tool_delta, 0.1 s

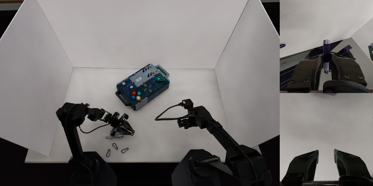R 255 921 332, 1 100 1, -98 1 -20, 29. L -68 983 317, 79 50 -35, 60 -56 57, 12. Camera 1078, -2 86 51, 100 2 0

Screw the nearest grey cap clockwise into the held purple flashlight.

R502499503500501500501 L517502488508504523488
